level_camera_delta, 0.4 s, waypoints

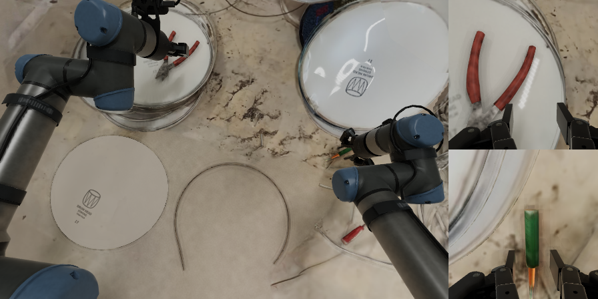R 420 762 118, 0 100 0, 44 0 -90, 38. L -150 606 403, 26 88 39, 96 -20 -19, 46. Camera 794, -1 99 17, 100 1 0

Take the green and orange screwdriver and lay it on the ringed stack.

R498506499500500500501 L500500500500501499499
